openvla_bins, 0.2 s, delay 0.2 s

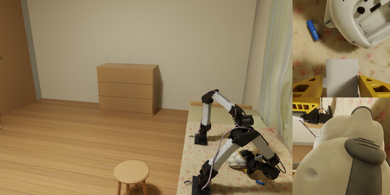R 637 416 1395, -28 4 96, 30 95 4, 88. L 685 342 1529, 3 99 -12, -95 7 32, 40. Camera 900, 0 -95 -30

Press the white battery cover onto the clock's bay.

128 128 128 128 128 128 218 116 118 123 115 175 128 92
